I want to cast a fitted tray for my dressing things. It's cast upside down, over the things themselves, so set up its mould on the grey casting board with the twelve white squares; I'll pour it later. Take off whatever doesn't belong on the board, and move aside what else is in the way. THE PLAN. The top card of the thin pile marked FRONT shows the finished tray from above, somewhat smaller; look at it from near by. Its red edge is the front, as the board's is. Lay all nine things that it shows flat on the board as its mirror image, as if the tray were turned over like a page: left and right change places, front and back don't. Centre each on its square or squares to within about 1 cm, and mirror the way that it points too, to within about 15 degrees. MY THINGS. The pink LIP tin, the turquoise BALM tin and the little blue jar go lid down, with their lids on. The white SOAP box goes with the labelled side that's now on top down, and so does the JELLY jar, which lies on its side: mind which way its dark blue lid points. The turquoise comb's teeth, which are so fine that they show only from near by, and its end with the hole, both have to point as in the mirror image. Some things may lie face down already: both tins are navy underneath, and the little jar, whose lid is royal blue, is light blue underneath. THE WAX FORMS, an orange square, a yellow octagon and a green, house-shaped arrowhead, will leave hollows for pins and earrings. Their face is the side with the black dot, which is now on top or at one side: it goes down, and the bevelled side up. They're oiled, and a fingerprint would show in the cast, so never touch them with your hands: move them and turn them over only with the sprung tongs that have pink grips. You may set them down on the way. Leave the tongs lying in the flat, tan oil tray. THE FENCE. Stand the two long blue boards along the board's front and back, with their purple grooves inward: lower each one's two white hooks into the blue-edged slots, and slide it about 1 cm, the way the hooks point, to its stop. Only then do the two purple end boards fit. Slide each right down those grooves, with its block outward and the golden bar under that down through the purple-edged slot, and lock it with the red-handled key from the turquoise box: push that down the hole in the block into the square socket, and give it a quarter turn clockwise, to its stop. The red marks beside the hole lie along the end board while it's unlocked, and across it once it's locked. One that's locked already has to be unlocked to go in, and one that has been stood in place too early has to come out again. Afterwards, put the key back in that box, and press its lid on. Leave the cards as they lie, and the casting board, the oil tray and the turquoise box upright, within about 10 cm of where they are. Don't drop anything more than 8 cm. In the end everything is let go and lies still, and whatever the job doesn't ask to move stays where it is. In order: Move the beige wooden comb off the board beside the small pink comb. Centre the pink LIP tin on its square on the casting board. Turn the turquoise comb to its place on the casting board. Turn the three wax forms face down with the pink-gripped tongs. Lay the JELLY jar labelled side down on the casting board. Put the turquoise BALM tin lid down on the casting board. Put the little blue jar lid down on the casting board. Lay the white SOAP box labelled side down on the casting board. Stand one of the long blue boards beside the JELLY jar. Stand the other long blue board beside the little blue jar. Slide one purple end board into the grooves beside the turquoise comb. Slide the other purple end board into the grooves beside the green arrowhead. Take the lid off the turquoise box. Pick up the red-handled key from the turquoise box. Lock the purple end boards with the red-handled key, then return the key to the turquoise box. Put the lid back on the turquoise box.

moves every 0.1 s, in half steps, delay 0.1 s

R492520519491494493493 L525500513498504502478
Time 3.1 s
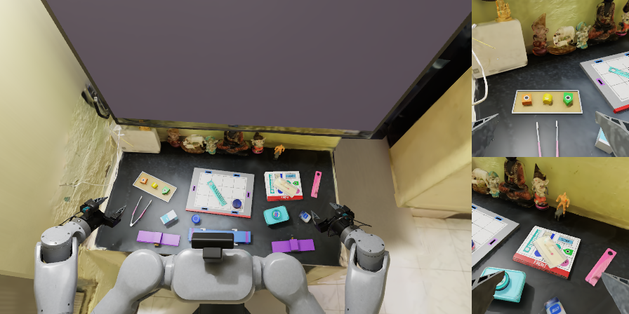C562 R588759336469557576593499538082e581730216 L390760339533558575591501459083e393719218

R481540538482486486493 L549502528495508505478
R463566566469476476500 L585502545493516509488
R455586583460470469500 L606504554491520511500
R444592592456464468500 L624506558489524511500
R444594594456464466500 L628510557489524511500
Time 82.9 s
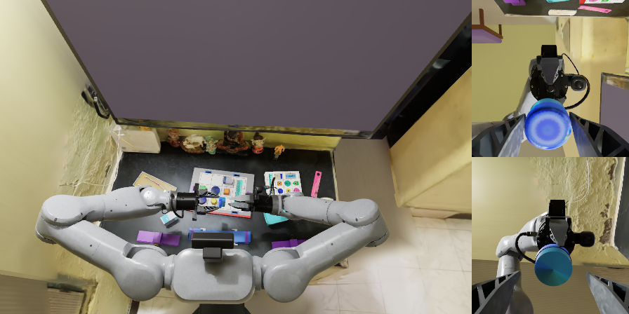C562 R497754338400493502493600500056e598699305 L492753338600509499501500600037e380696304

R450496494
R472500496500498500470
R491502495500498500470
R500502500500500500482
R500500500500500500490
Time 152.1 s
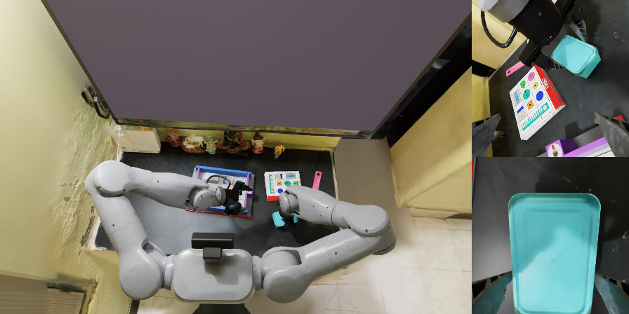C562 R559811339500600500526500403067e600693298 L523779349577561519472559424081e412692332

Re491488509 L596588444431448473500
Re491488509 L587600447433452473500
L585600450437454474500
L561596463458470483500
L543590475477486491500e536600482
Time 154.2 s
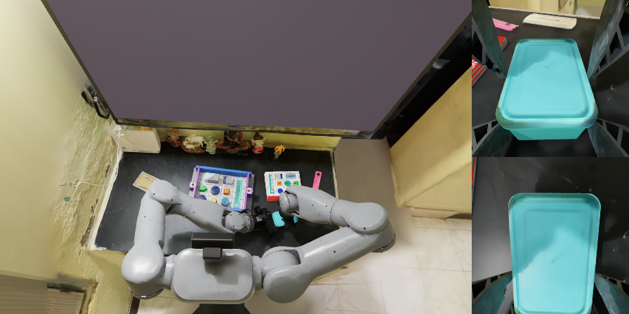C562 R560811339500600500526500403067e598691299 L554818338582553522526501403060e434744338

R498480500
R498472502
R498468502
R500468502
R499480504
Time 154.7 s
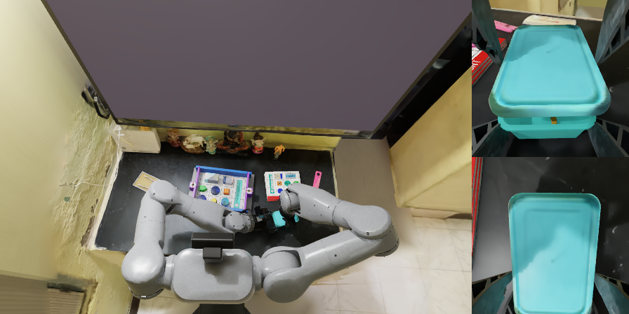C562 R559805338500600499526499403067e599689296 L554818338582553522526500403060e434744338

R499492506
hold
hold
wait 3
R526502485500510500490 L500502500500500500523
R550506468500518500490 L500502500500500500523
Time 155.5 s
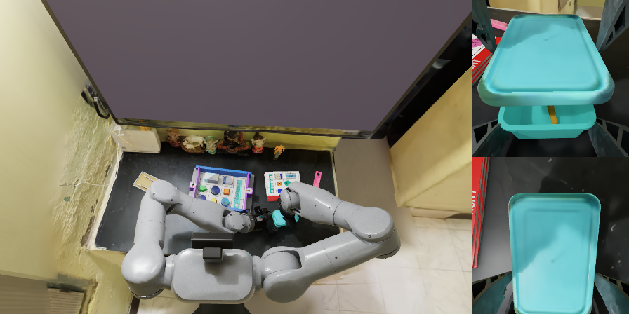C562 R560803338500600500525500403067e599687293 L554818338582553522526500403063e434744338

R575508447500530500490 L500500500500500500515
R593506437502538500490
R594518439502538500490e486454450 L484488496
R594530445502534498490e483462478 L469476492
R561552463500520498490 L470448494
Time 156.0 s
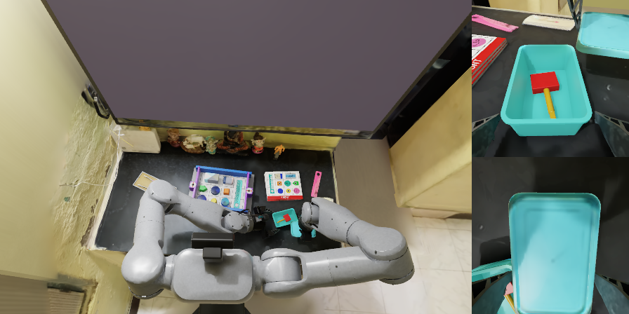C562 R580808324499600500497500400067e601684279 L552817337582553522526500403081e432743338

R524568485498506498490 L478424495
R499558494 L488424498
R493538495 L492442499
R498516498 L496472499
R498506500 L500488502
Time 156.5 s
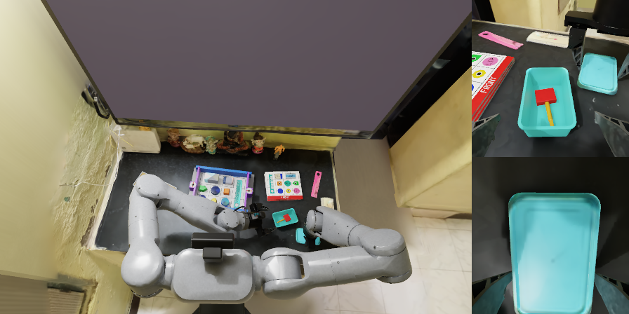C562 R585819321500600499492499400067e603690280 L547803336582553522526500403081e425735339

hold
hold
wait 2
R502500500502500500514 L475488505
R502500500502500500507 L450476512
R500476498 L425466519
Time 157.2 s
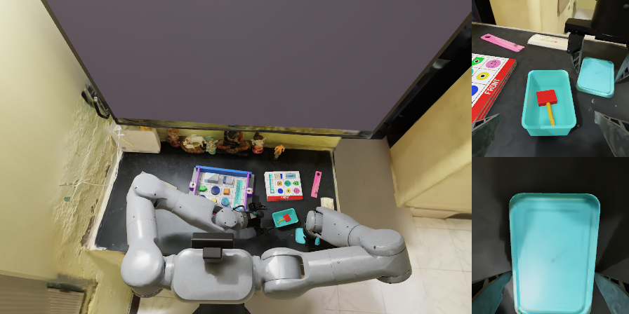C562 R585820321500600500492500400072e603690280 L544800336582553522526500403081e422733339

R500452500 L413458521
R493430511500494498500 L427464519
R483416520500490498500 L445474517
R447448550502476500508e481472524 L473488507
R422486573502466498508e501520557 L491498505
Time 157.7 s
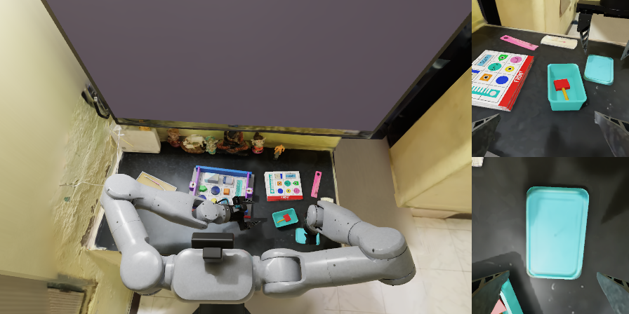C562 R582806324500600499497499400075e599681280 L528792340582553522526500403081e405724334

R411508563500464500506
R416512556498466502500
R441510539498476502500
R461510525498484502500
R483508508498492500500
